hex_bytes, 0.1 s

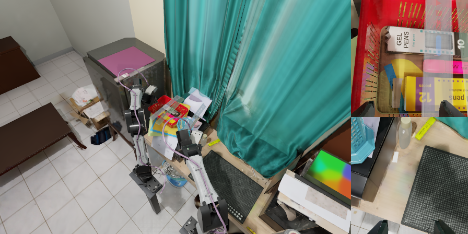R 103 856 482, 32 76 57, 90 -6 -42, 30. L -156 914 891, 49 76 43, 78 -17 -60, 42. Camera 1264, 0 78 63, 100 0 0

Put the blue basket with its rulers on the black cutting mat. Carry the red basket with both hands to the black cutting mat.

80D7A282D8088017F3AE78157AD8367F88137FB8AE
